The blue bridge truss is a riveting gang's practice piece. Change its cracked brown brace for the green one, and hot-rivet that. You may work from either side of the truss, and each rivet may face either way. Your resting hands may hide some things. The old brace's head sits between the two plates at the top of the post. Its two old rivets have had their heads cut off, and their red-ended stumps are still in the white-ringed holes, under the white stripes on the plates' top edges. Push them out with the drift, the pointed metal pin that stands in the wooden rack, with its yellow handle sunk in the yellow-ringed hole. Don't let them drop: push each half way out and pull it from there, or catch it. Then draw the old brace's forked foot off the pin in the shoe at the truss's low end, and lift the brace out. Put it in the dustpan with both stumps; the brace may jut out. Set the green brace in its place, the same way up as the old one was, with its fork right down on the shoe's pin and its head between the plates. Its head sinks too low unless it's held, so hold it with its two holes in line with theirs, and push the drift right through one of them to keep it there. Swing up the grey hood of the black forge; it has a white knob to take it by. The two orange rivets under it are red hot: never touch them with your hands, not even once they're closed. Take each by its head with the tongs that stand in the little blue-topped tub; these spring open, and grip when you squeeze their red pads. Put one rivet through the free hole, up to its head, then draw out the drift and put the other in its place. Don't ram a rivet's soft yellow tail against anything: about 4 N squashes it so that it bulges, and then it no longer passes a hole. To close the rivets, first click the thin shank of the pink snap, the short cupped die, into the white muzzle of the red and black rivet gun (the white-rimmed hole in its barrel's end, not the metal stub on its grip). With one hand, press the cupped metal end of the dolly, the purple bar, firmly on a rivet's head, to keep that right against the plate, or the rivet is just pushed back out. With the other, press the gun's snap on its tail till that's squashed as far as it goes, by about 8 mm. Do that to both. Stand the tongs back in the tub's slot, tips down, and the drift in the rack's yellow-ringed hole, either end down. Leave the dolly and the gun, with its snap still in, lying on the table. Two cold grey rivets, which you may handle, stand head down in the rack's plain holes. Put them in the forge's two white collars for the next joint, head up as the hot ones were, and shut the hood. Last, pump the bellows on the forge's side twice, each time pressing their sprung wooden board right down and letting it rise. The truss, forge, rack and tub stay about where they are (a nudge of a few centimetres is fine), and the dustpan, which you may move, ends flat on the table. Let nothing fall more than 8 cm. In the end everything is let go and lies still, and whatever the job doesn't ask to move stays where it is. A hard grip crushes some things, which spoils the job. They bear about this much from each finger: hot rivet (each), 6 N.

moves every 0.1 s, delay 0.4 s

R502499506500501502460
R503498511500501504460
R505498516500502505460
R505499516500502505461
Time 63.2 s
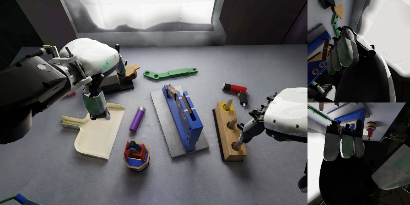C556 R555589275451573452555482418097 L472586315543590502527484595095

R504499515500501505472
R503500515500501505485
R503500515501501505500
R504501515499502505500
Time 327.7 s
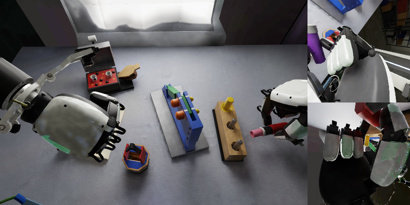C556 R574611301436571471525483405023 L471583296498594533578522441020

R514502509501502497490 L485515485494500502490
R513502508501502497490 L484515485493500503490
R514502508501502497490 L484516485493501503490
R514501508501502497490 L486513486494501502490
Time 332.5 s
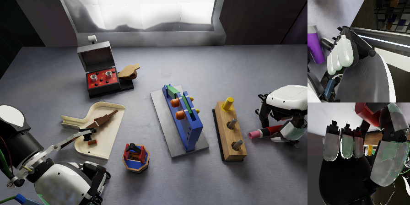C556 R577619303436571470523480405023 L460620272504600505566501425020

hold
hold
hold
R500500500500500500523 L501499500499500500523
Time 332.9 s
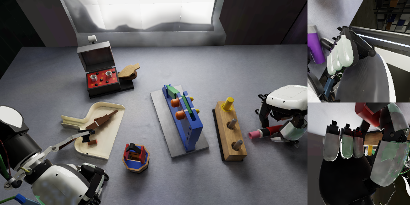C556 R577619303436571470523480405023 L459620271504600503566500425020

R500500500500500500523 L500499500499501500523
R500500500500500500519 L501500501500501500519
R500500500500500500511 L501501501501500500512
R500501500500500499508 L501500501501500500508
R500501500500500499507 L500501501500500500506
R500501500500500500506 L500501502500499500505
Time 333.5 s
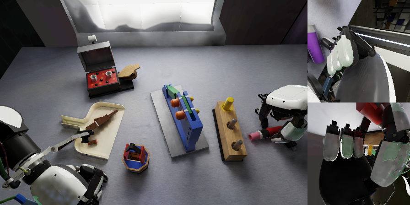C556 R577619303436571470523481405030 L458619270504600502566499425028

R500501500500500500506 L500500501500500500505
R500501500500500500506 L499501501501500501505
R499501500500499500506 L500500501501500500505
R500501500500499500506 L500500501500500500505
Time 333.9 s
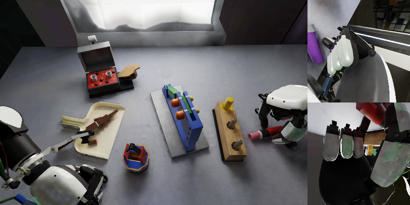C556 R577619303436571471522481404033 L458619270504600502566499425033

R500501500500500500506 L500500501500500500505
R499501499499500500506 L500500501500500500505
R500501499500500500506 L500500500500500500505
R499500500500500500506 L500500500500500500505
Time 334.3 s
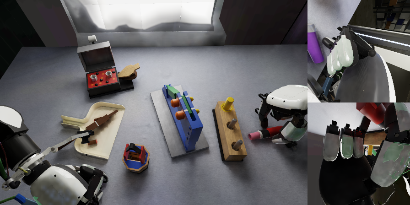C556 R577619304436571471522481404033 L458619270504600502566499425033

R498487499500500500506 L501482500499499500505
R498473499500501501506 L502463500499497499505
R495467497501503504505 L509458501498492494500
R494468495502505505505 L514463502496488491500
R490473490502506507505 L515470502494486491500
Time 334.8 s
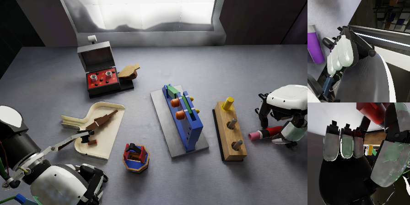C556 R577619303436571470522480405034 L458619270503600502566499425034

R486477487502507508505 L517472501493486491500
R488483489502505507500 L513477500495489492500
R491487490501504505500 L508482499496493494500
R492490492501503504500 L507485498496494496500
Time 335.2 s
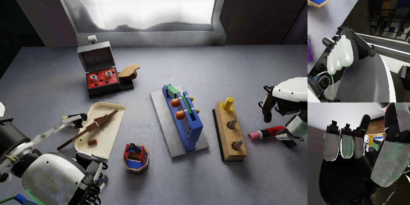C556 R575610303433569473520482404035 L462608272509600500573493432034

R491490493501504504500 L508485498496494495500
R493492494501503503500 L506488498498496496500
R493493494501502504500 L505489499497496496500
R492493494501502504500 L506487500497495495500
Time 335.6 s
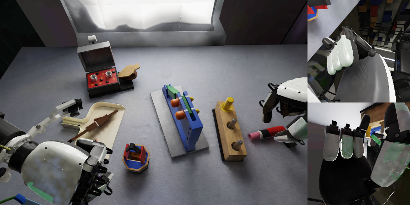C556 R570604299425563480515486402035 L468599274520598495583480447034

R491493493501503503500 L508486501496494494500
R490493493502503503500 L507486499496495495500
R491494494501502504500 L505489498497496496500
R492495494501502503500 L506488498497496496500
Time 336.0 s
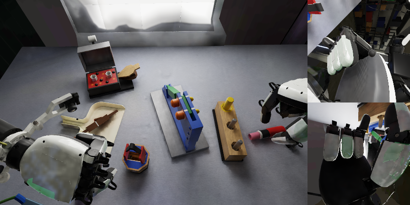C556 R567602297423561483512488402035 L470595274525597494585475453034

R493495495502502503500 L506487499496495495500
R491494494502503504500 L507486500496495494500
R491494493501502503500 L507486500496495494500
R493495494 L505489498497496496500
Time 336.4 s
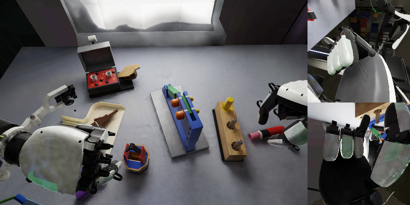C556 R564600295420558487509490401035 L473590276532594493587467462034

R492496495501502502500 L505489499497496496500
R491497496502502503500 L506488500497496495500
R488497494502502504500 L506486501497495494500
R489499493502502503500 L507485501496494494500
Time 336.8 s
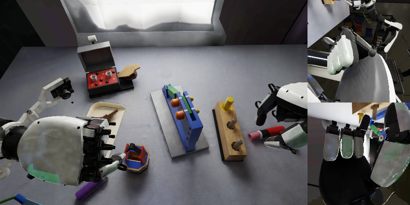C556 R561599294417555490507492401035 L476585277539592492587460471034

R490499493 L505489499497496496500
R491499494 L504489499497497495500
R492498495501501502500 L505487501497496494500
R491497495502502503500 L506486502496494494500
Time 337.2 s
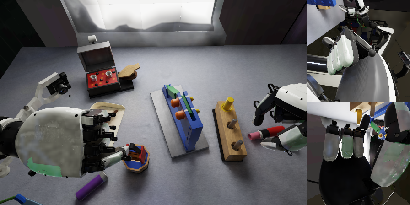C556 R559597293416554494504496400035 L478581279546589492586454479034

R490498494501502503500 L506486501496495494500
R492499495 L504490500497497495500
R494499496 L504489501498497495500
R495499497501500502500 L506487501497495494500
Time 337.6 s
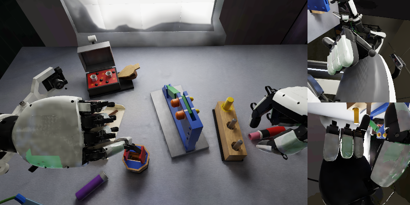C556 R556597292415553496503498400035 L480577280552585492584447487034

R494498497 L506485502496495493500
R494499496501501502500 L506486502496495493500
R495499496 L505485503496495493500
R496499496 L506485502496495493500
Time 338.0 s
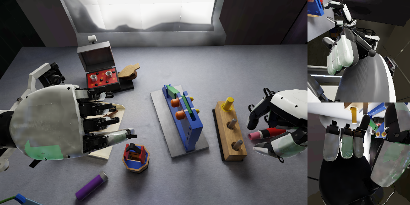C556 R554597291414551498502499400035 L482573282558581492581442495034

R498499497 L506485503497494492500
R498499498 L506485503497495492500
R499499499 L505486502496495492500
R498499499 L505485503496495492500
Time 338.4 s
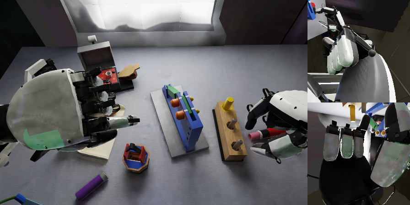C556 R553597290413550499501500400035 L484568284565576493576435505034

R499499499 L505485503496494492500
L504487502497496493500
L504487502497496493500
L504485505497494492500
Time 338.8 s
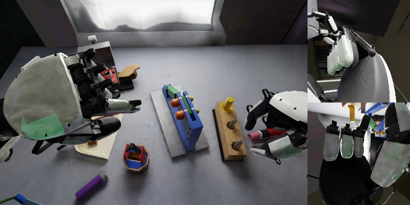C556 R553597290413550499501500400035 L486563287572569495569429515034

L505484505496494491500
L504488502497496493500
L504489503497496492500
L505487504496494490500
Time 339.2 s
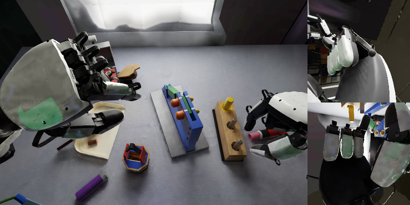C556 R552597290413550499501500400035 L487559289578562498561424524034

L506486505496494489500
L508486504495495489500
L507486505495494489500
L506487504496494489500
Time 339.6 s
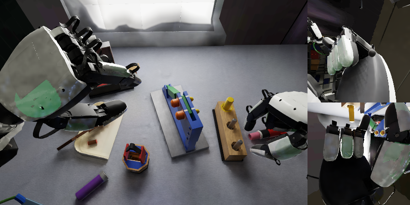C556 R552597290413550499501500400035 L487555292584554502551420532034

L507489502496496490500
L507490502495496490500
L506490503496496490500
L506492502497497492500
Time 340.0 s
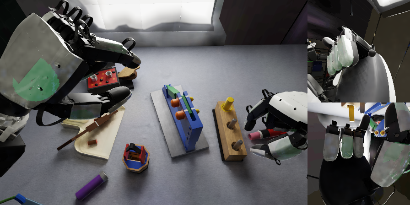C556 R552597290413550499501500400035 L489550295590543508536417542034

L507493501497498493500
L506493501497498493500
L506493501497498493500
L506494501497498493500
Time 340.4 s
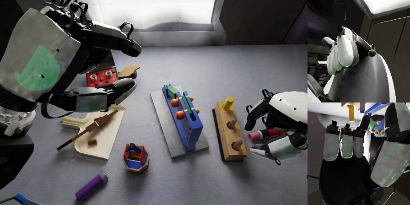C556 R552597290413550499501500400035 L490547297594533512524416549034

L506494501498498494500
L505495500498498494500
L505495499498499494500
L505495499498499495500
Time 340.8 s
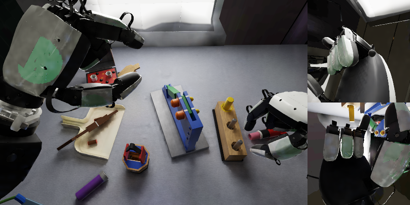C556 R552597290413550499501500400035 L492545299595527514515417553034

L506495500498499495500
L506495500498499495500
L506495500498499495500
L505495500498499495500
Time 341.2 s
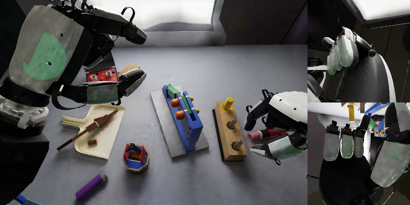C556 R552597290413550499501500400035 L493544300596521516509418557034

L505495500498499495500
L505496500498499495500
L505496499499499496500
L503497499
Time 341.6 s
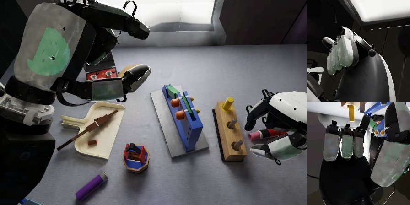C556 R552597290413550499501500400035 L495543300597517517503419559034

L502497498
L500498499
L500498499
L500498499
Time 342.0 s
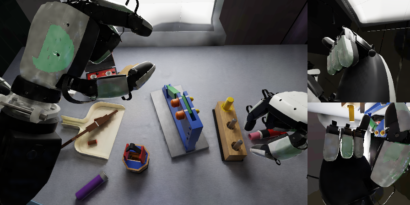C556 R552597290413550499501500400035 L496542301597514519499421561034

hold
hold
hold
hold
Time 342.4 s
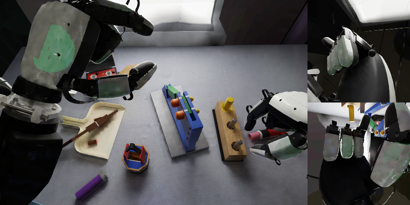C556 R552597290413550499501500400035 L496542301597513519499421561034

R498504500500500500492
R496507500500500500492
R494509500500500500495
R495509500
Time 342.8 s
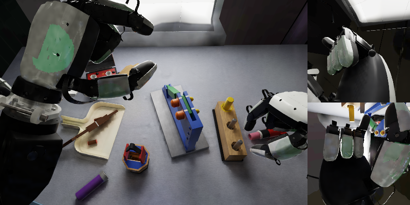C556 R552597290413550499501500400035 L496542301597512519498421561034

R495508500
R496507501
R497506501
R498506501
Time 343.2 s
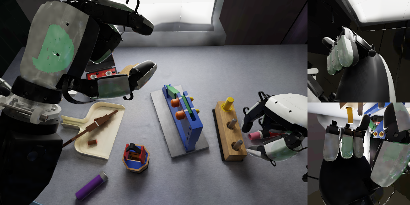C556 R551599290413549499501500400033 L496541301597512519498421561034

R498505501
R497506500
R497506500
R497506500
